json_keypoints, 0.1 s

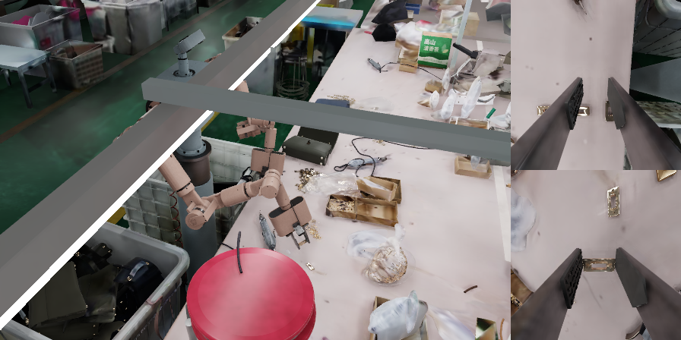R 601 -256 57, 38 6 -92, -67 -67 -32, 38. L 346 23 54, 1 -33 -94, -100 -4 1, 30. Camera 872 -1534 1286, -28 78 -56, 94 34 0
{"right": {"points": [555.1, -262.8, 167.8, 620.5, -236.2, 66.5, 581.4, -274.9, 47.8]}, "left": {"points": [345.3, 62.1, 166.9, 320.8, 21.8, 53.8, 371.1, 23.8, 53.3]}}

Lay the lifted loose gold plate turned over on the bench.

{"right": {"points": [541.7, -271.1, 169.1, 605.7, -233.3, 71.4, 573.4, -268.0, 50.6]}, "left": {"points": [352.9, 64.0, 166.8, 328.1, 13.0, 58.0, 378.8, 15.0, 57.4]}}
